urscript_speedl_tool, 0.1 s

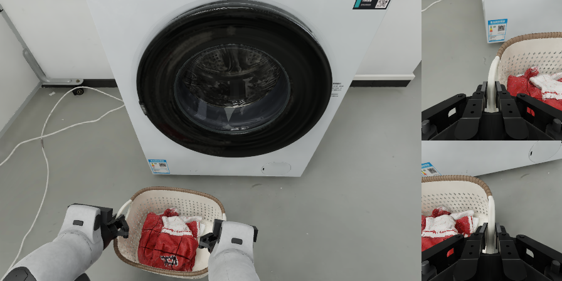R 21 692 224, -5 79 61, 98 16 -13, 11. L -270 692 271, 8 76 65, 99 2 -14, 11. Camera 934, -1 79 62, 100 2 0

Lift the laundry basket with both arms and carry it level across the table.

speedl(in_tool([-0.066, 0.019, 0.085, 0.00, 0.00, 0.00]), a=5) # right
rq_move(254) # right
speedl(in_tool([-0.074, 0.000, 0.081, 0.00, 0.00, 0.00]), a=5) # left
rq_move(255) # left
